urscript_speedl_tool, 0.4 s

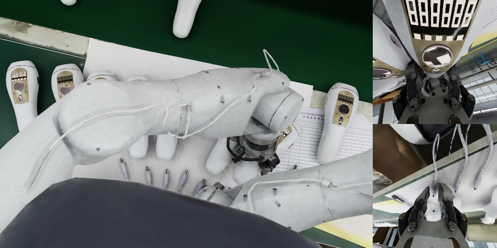R 77 959 -21, 8 99 9, -76 0 65, 21. L 152 926 60, 4 92 -38, 74 -29 -61, 54. Camera 974, 0 99 16, 100 0 0

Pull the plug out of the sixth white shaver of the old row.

speedl(in_tool([-0.002, 0.000, -0.018, 0.01, 0.02, 0.01]), a=5) # right
rq_move(204) # right
speedl(in_tool([0.000, 0.000, 0.000, 0.00, 0.00, 0.00]), a=5) # left
rq_move(169) # left
